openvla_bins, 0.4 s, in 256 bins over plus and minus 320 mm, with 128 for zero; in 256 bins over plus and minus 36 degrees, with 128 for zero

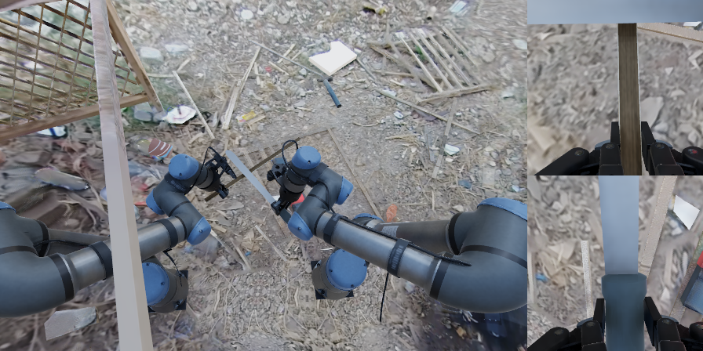R 66 129 1019, -20 59 78, 75 -42 51, 35. L -157 52 1068, 26 25 93, 63 68 -37, 19. Camera 1092, -1 -48 -88

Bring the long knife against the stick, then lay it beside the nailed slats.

123 128 128 158 118 144 1 124 130 127 133 121 103 0
